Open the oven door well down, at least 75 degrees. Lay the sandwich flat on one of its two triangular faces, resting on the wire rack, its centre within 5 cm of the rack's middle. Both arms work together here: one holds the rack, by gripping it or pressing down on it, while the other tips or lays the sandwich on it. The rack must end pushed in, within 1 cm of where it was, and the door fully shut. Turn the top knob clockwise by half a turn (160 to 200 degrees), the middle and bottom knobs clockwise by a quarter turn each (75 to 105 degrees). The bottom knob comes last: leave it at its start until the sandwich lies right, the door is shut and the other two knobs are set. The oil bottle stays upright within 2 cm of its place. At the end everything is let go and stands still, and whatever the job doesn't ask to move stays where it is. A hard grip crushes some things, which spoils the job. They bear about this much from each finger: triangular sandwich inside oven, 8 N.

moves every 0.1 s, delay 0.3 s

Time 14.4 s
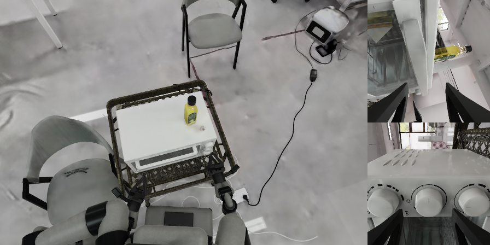C565 R534778334473499596499600501055e558743207 L458757301533480592507403476043e388703236

R504500496 L501500505499499499500
R503499497 L501499505
R505500496 L501500506
R505499496 L501499506
R505499496 L501499506499499500500
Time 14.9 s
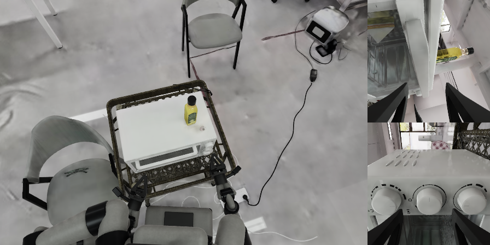C565 R535778332473499596499600501055e561742206 L458757302532481593506403478043e388704236

R504499496e510494500 L501499506
R504499496e511494500 L502498506
R504499497 L502499506
R504499497 L502499506499499499500
R503500497 L501499504e501499505
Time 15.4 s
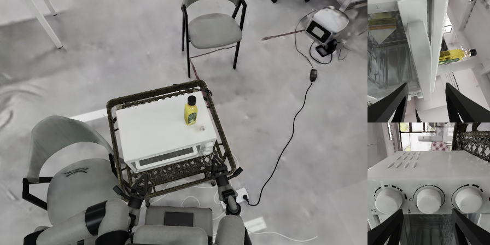C565 R537778331473499596499600501055e563740205 L459758304531482593507402479043e389704237

R501499498 L501499503e501498505
Re506497501 L500499502
Re506497501 L499498502
hold
hold
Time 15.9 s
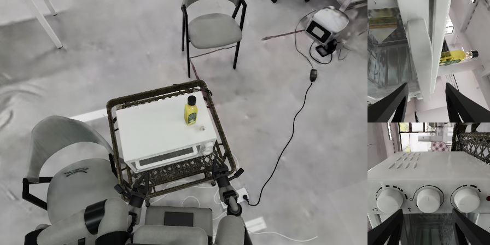C565 R538778330473499596499600500055e564739205 L460757306530484594506402481043e389704238

hold
hold
hold
hold
hold
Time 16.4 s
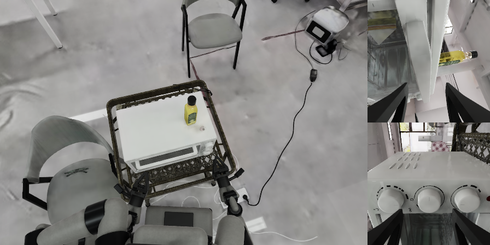C565 R539778329473499596499600501055e565739205 L459757306530483594506402480043e389704238

L501500508497500498495
L503500515494501497495
L505500522490501497495
L506499526489500496500
L505499524490500496500
L505499520492501497500
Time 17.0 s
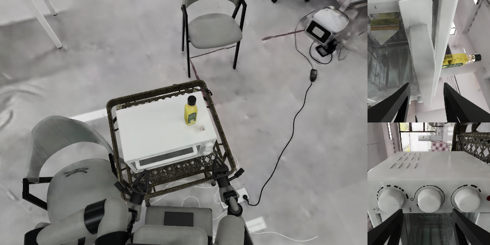C565 R539778329473499596499600501055e566739205 L460757310529488595504401486038e389704239

L503500510495501498500
L502499504
L502501499499501500495
L502502499499501500495
L502502499499501500493
